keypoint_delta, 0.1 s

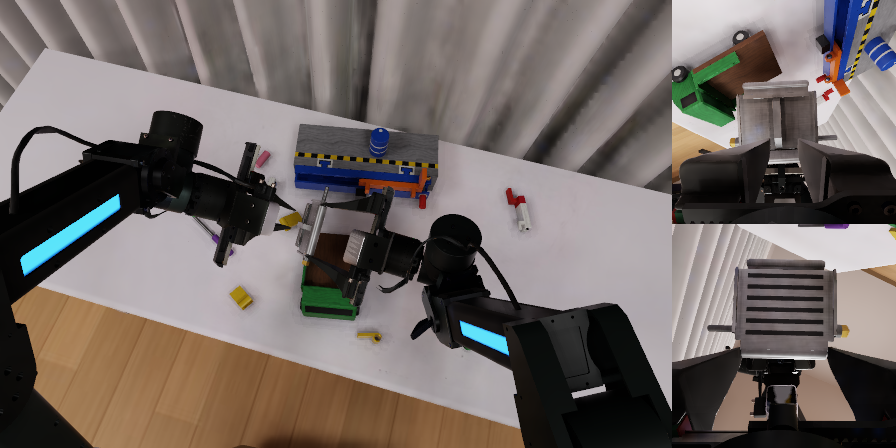R -19 594 239, -94 9 34, -28 40 -87, 74. L -72 593 262, 81 59 2, 29 -43 86, 23. Camera 763, 0 92 39, 100 0 0

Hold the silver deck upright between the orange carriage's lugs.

R501497500488514465511483537 L500500500500500500500500500
